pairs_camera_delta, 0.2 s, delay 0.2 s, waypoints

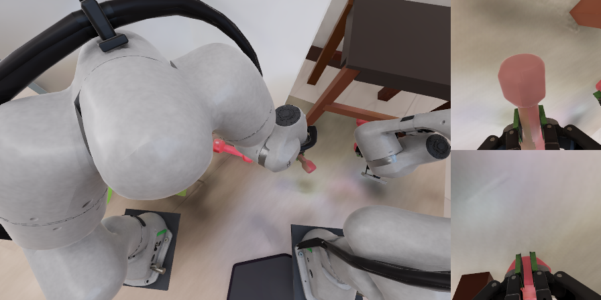R 614 20 827, 13 8 99, -95 -28 15, 14. L 299 23 751, 43 33 84, 75 -64 -13, 27. Camera 824, -3 -37 -93

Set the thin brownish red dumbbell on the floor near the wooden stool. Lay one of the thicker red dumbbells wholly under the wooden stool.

R: position x=+10 y=-28 z=+14 rotation rx=+3.0 ry=+0.5 rz=-0.7 | L: position x=+49 y=-5 z=+28 rotation rx=+0.8 ry=-0.3 rz=-2.1 grip=-27
